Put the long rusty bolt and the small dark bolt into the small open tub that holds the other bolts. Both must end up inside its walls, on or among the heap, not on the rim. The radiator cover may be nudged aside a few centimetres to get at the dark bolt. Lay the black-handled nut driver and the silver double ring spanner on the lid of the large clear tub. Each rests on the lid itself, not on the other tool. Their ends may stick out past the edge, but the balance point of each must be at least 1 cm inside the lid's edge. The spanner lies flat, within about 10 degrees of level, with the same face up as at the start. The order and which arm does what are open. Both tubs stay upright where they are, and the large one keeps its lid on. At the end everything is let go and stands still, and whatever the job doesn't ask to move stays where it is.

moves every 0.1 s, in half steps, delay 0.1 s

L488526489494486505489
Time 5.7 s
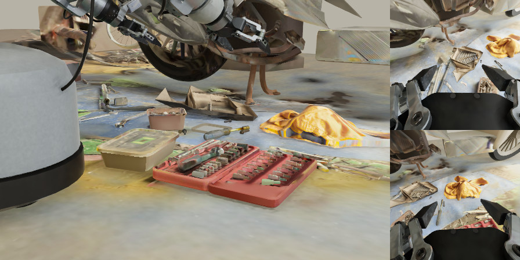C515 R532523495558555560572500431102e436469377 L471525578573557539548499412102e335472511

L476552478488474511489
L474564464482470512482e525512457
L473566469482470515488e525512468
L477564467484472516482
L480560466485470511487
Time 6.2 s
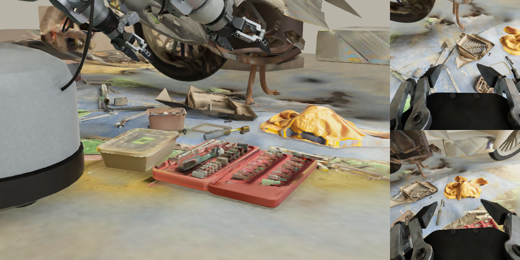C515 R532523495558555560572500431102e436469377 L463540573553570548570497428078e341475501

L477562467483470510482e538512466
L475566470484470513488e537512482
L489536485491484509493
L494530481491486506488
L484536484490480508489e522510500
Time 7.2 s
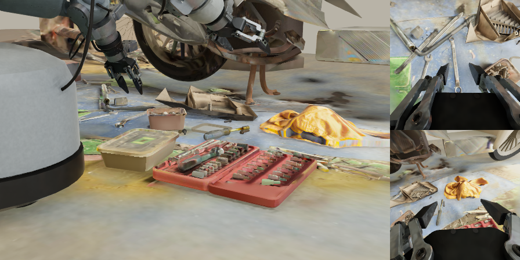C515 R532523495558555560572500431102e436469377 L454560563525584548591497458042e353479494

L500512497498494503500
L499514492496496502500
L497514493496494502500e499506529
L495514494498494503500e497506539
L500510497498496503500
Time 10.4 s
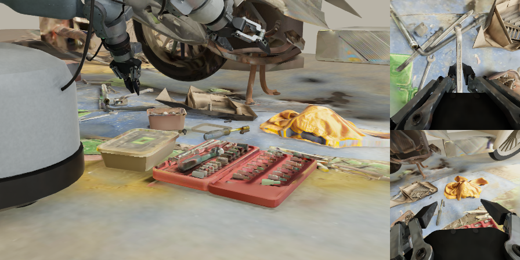C515 R532523495558555560572500431102e436469377 L455560570518587547594499465014e353481521

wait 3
L506498475500516500490
L510498451500532500490
L509498435500538500490
L507498434500538500490e465478546
L509498435500538500490e471476555
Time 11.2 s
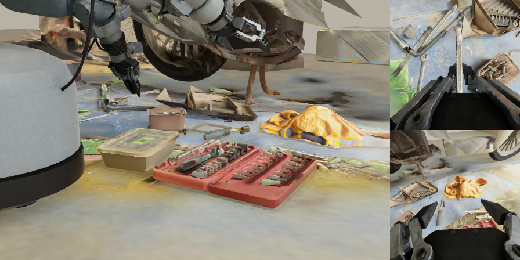C515 R532523495558555560572500431102e436469377 L458560559529586541582499443014e348478526

L510498436500540500490
L515496437500540500490
L512496438500538500490
L512496438501538498490
L512496438501538498490e504480564
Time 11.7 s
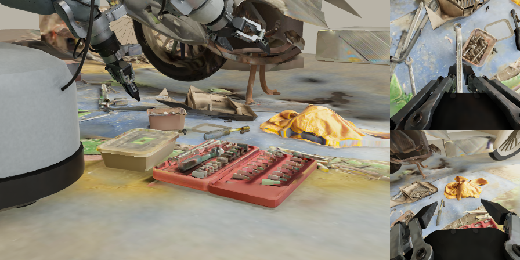C515 R532523495558555560572500431102e436469377 L460560543542586528557500418014e344473538

L512496438500538500490e512480570
L515494440500540500490
L514496439500540500490
L511496439500538500490
L511496439500538500490e530484555
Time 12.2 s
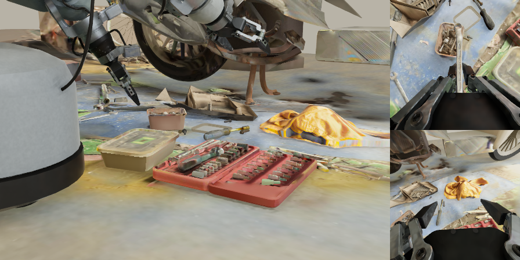C515 R532523495558555560572500431102e436469377 L463559526548587512525500403014e347469551

L512496438500538497490e539484559
L512496440501538498490
L511498439500538500490
L512496440500538500490e549490544
L511498442501538498490e557488547
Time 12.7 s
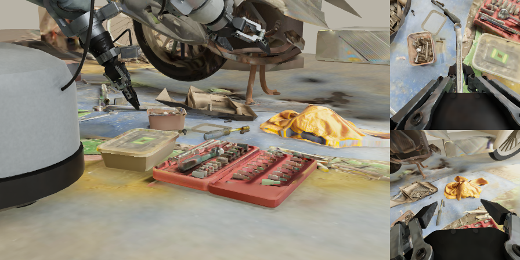C515 R532523495558555560572500431102e436469377 L466558510550586494491499400014e356467561

L511498442501540498490
L509500442502538501490
L512506448500534500490
L512512455500528500490e567490530
L507516469503522500490e567488530
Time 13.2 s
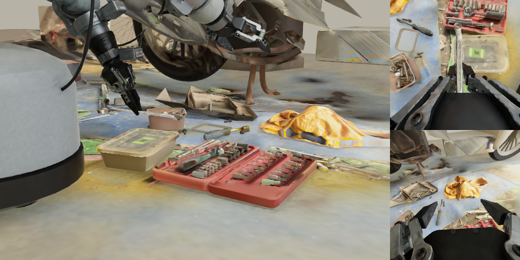C515 R532523495558555560572500431102e436469377 L467559495545587479460498408014e368466568

L507508483501514498490
L503514492500506500490
L502520497500504500490
L502520497e532492513
L503518500e536490515
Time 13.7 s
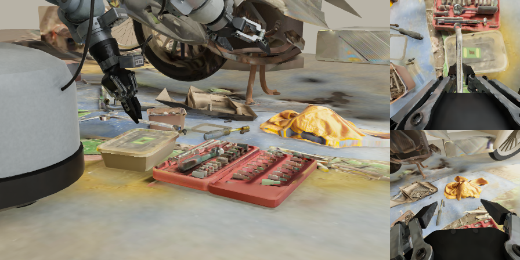C515 R532523495558555560572500431102e436469377 L468563492544586475454498411014e377464571

L504516501503504500490
L504514498
L502514497
L502510497e526492508
L501506498500502500516e525490510
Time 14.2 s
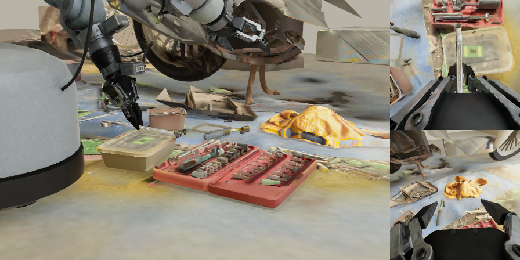C515 R532523495558555560572500431102e436469377 L468567492544587476453499412014e381463573

L504502501501504498516
L503502502500500500513
hold
hold
hold
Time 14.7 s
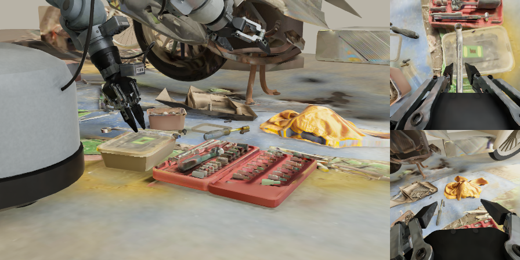C515 R532523495557556560572500431101e436470378 L468566492543587475452499412029e382460576

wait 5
R491516509497500505491 L486476510
R482532515491500509491 L472450519
R478534521490500510494 L470440525
R480534522490502510490 L476450537500500497513e481448545
R480536522490502510491e522516520 L475464553500500497513e481438548
R480536522491500509494e529512515 L475472560501502498509
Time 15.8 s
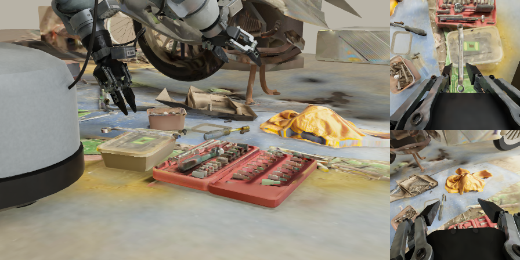C515 R527531499553565554571501429087e437474383 L461556501544586475452499412039e377452582

R481534521491498509490 L475478560500502500514
R478536521490500510491 L478482563501500498512
R478536521490502510494 L479488566501500498508
R477536523490500510490e539510518 L477488564500500500514
R478536521490500510491e575502501 L478486570500500500513
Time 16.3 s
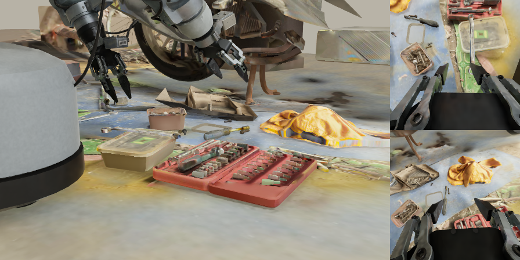C515 R521542504546575547570502429073e445477389 L454552518543586475452499412059e367438590

R482534519490498508494 L479486566501500498509
R480536522490498508490 L477488567501500498515
R478538521490500510491e573500517 L476488566500500500513
R482536519489500509494e569500519 L478488570503500500508
R486534520490498508490 L478488570503500500514
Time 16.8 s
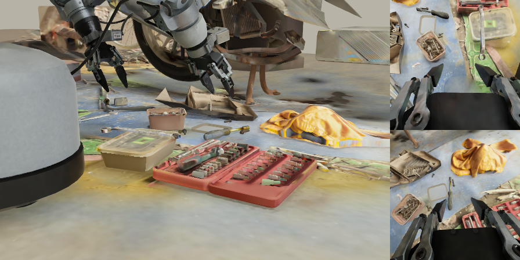C515 R516550508540582540569502428061e458478392 L449549533544586475451499413076e358427592

R481534521490498510491 L476490569500498500513
R480534518490500510494e545502529 L480492567500498500509
R491520513493500503500 L488494545
R497516508494500501491 L491494538503500500512
R490518510497500505491e533496516 L491494533501500498512
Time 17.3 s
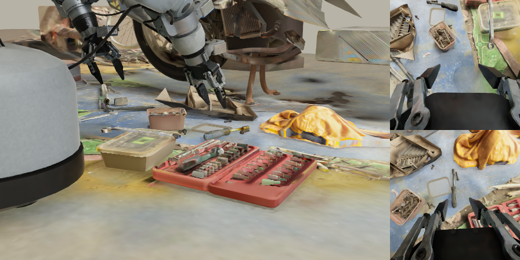C515 R512557511535587534569501428051e468478398 L444547545543586474452498413092e352419592

R489516512497500505494e544492514 L489494536501500498509
R499512504494498501500 L492496529
R497510505 L494496525
R495510504498500503500 L495496521
R494510505e542488510 L496496519
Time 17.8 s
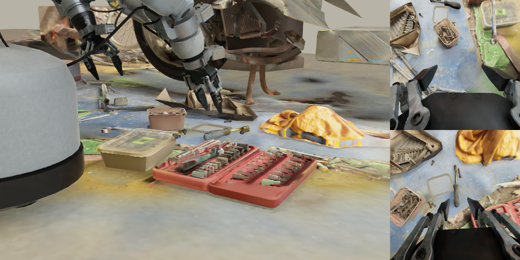C515 R510560513532589532569502428045e473478401 L442547551544586474452499413100e349416592

R495508507496500502500e552484509 L497496518
R503506502 L497496518
R498506506 L497496518
R496504502e522492503 L499498512
Re522490503 L503498507
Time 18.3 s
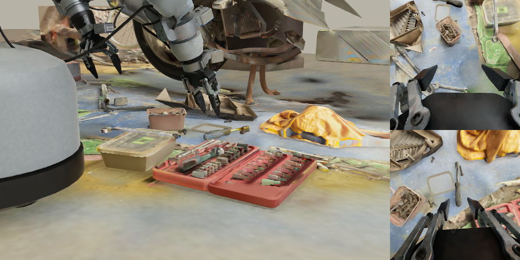C515 R509562514530590531569502428045e479476403 L441546554544586475452499412100e348415592

R504498498 L502498504
R502500501 L502498504
L502498504
L502498504
L502498504
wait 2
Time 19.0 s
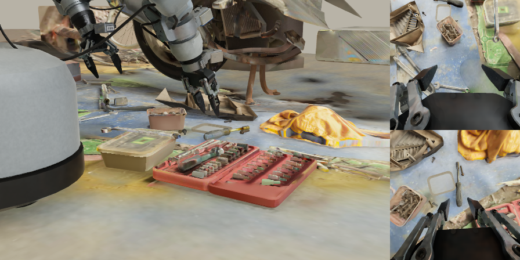C515 R509562514531590531569501428045e482475404 L441546555544586475452499413100e348415592

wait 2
R506524502
R511548505
R514560505e526496526
R514560505e531494529
R515544503
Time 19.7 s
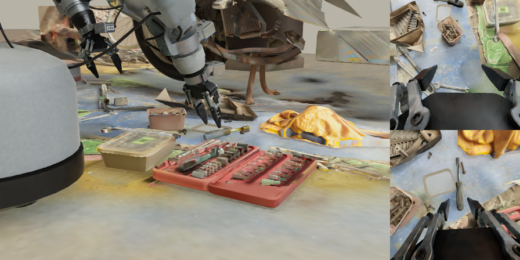C515 R512572516530590531569502428045e484475407 L441546555544586475452499413100e348415592

R510532502
R503514507499500502460
R500504503499500502460e510496507
R500500503500500500467e510496502
R502498501500500500478
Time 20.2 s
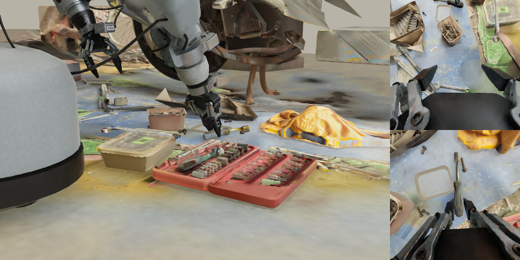C515 R512576517530590530569502428023e486475410 L441546555544586475452499413100e348415592

R504498498500500500478
R504498498500500500478
R503474500
R503448500
R504414505
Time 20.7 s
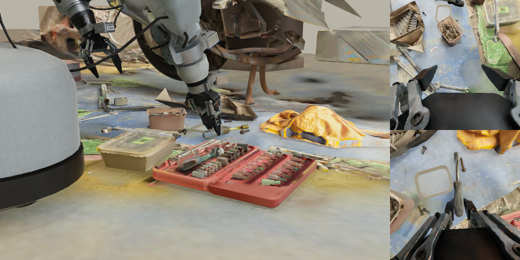C515 R513572516530591530569501428024e488473409 L441546555544586475452499413100e348415592

R501394506e535472478
R500428510e530478489
R505468511
R498496503
hold
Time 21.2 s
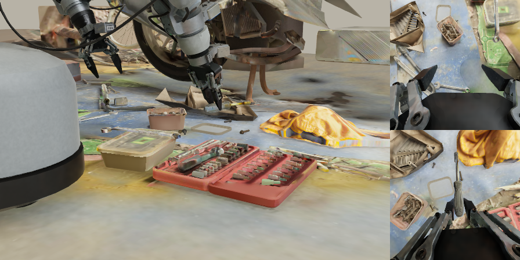C515 R513559516530591530569502428024e493468404 L441546555544586475452499413100e348415592

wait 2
R488498486501484498490
R475498473501468498490
R470498459498462499490e553442456
R471496465498462499490e560436466
R473494469500460500490
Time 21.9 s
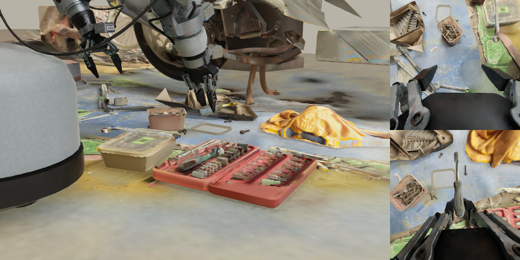C515 R507559510522590537585501447024e499461398 L441546555544586475452499413100e348415592

R470494467500460500490
R472496463498462499490
R468496465500462500490e540442484
R470496467500462500490e542440488
R474496464498462499490
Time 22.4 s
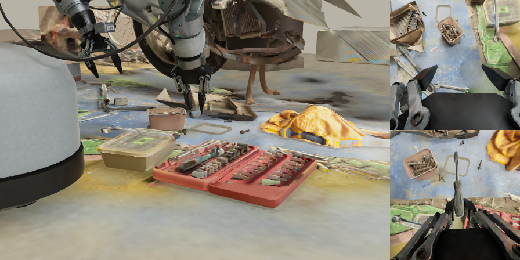C515 R499558501507590542598501480024e508448391 L441546555544586475452499413100e348415592

R472496466500462500490
R471496465500462500490
R472498463500464500490
R471496465500464500490e523458499
R471498465500464500490e523460502
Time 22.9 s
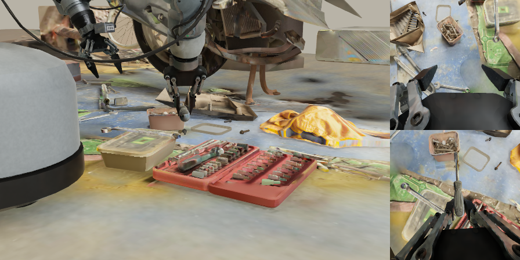C515 R491558492492590542599502515024e513438388 L441546555544586475452499413100e348415592

R472496466500462500490
R472498463500462500490
R474498464500462500490
R471498465500464500490
R472496466500464500490
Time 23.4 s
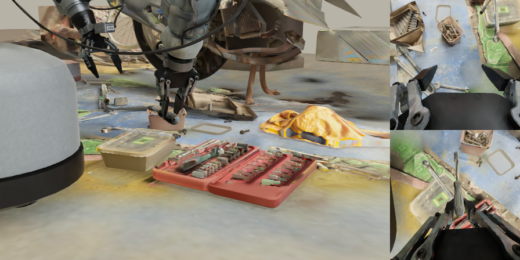C515 R484557483478590537587501549024e517430389 L441546555544586475452499413100e348415592

R472496463500462500490
R472496466500462500490
R471498465500464500490
R470498467500464500490
R470506467499464502490
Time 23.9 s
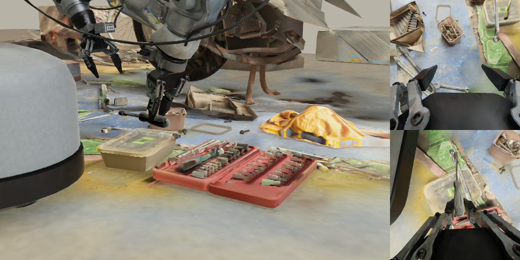C515 R476557473467590527566501575024e519427390 L441546555544586475452499413100e348415592

R475512473500468500490
R482512480500478500490
R489516488500488500490
R495520497500494500490
R497520498
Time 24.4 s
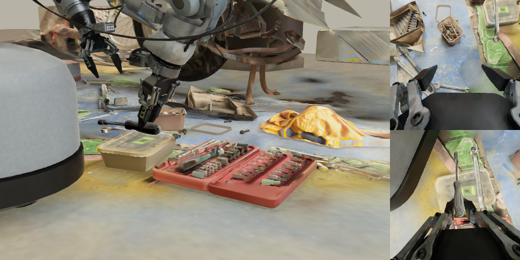C515 R473561469463590521551501586024e520428393 L441546555544586475452499413100e348415592

R495516497500496500490
R495514497
R494514498499496502490
R495516497
R497512498e494512498
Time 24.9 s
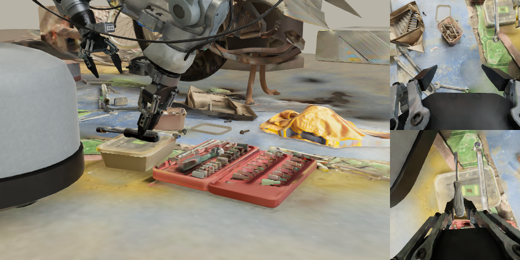C515 R472564468462590520549501587024e521429395 L441546555544586475452499413100e348415592

R497506498500498500515e495510494
R497500500502500501515
R502500501500500500513
R501502498500500500505
hold
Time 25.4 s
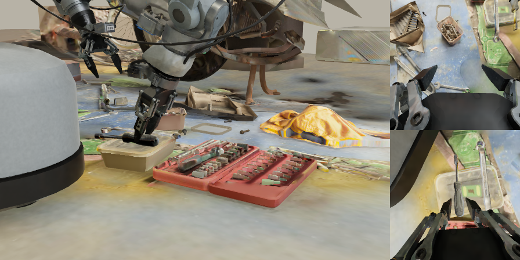C515 R471565468462590520548501588037e520430394 L441546555544586475452499413100e348415592

hold
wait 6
R512468511500510500500
R523436523500520500500
R535452537503528500500
R539482545504534501500
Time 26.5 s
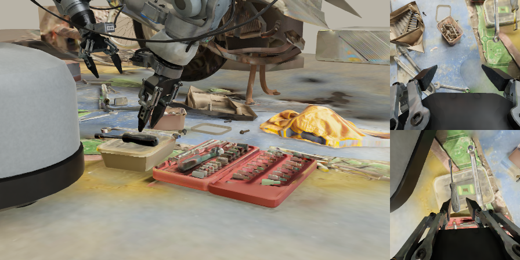C515 R475557472464590525559501581038e519428391 L441546555544586475452499413100e348415592

R545502541503536500500
R547506538501536498500
R544506538500536500500
R542506541502536501500
R542506541502536501500e486526495
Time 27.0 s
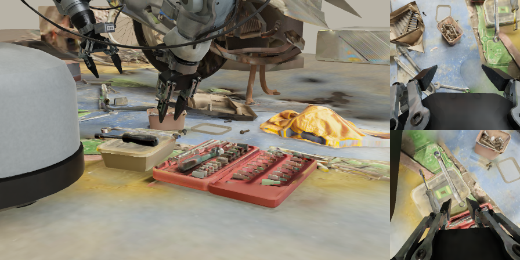C515 R487558483475589537583500556038e517430389 L441546555544586475452499413100e348415592

R542508541502536501500e485528497
R541506543503536500496
R542506541503536500500
R540506540502536501500
R542508541502536501500
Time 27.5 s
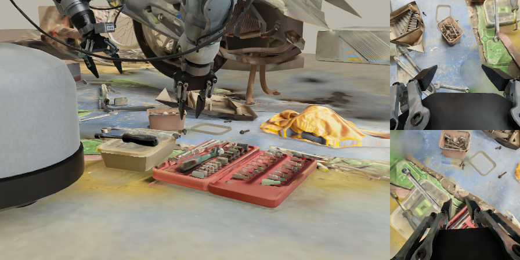C515 R498560494489588545597499525035e515437390 L441546555544586475452499413100e348415592

R541506543502536501500
R540506540502536501500
R541506543502536501500
R539506542502536501500
R541506543502536501500
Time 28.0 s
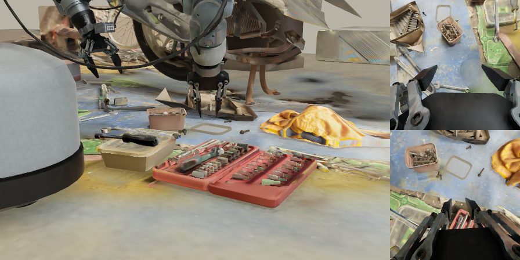C515 R509561505505588548600499491035e512445394 L441546555544586475452499413100e348415592

R540506540502536501500
R541506543503536500495
R539508542502536501495e496528541
R536506540502532501500e500522542
R535502534501526498500
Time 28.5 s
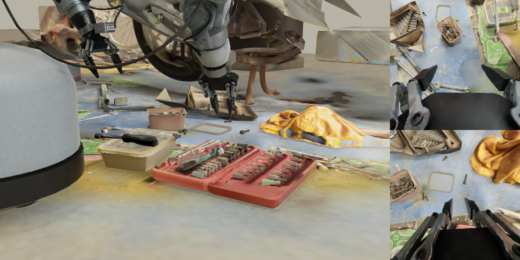C515 R521563516521587545590500457030e509453402 L441546555544586475452499413100e348415592

R528504527502522501500
R513502516502512501500
R511502512500510500500
R511502512502510501500e505502521
R510502517502510501500e508500520
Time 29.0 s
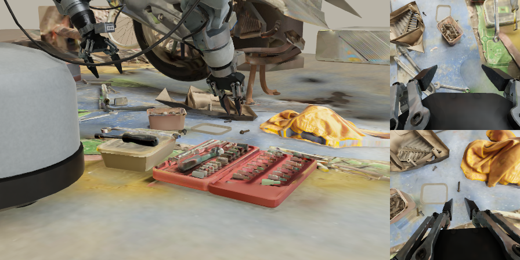C515 R525563520526586543585501447030e508457407 L441546555544586475452499413100e348415592

R512502511500508500500
R507500515500508500500
R509500511500510500500
R510500514502510501500
R504502508
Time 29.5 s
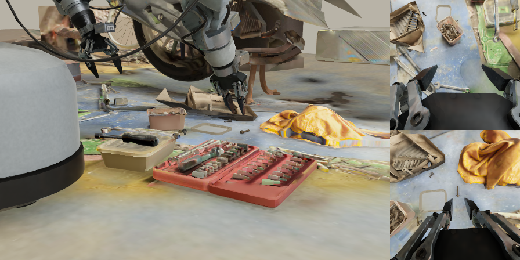C515 R528563523530586541580501440030e509458411 L441546555544586475452499413100e348415592

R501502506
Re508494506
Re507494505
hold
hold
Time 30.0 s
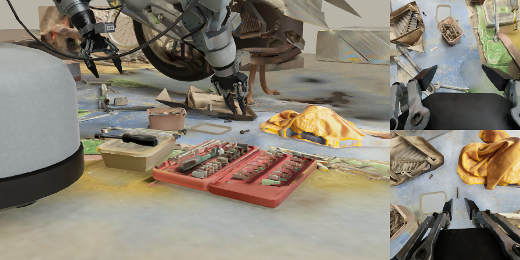C515 R528563523530586541579502439030e509458413 L441546555544586475452499413100e348415592

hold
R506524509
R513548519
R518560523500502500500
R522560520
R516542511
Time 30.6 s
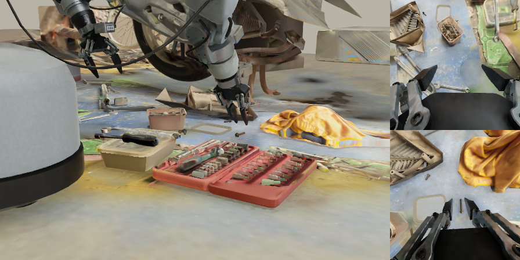C515 R531575528530586541579502439030e507461419 L441546555544586475452499413100e348415592

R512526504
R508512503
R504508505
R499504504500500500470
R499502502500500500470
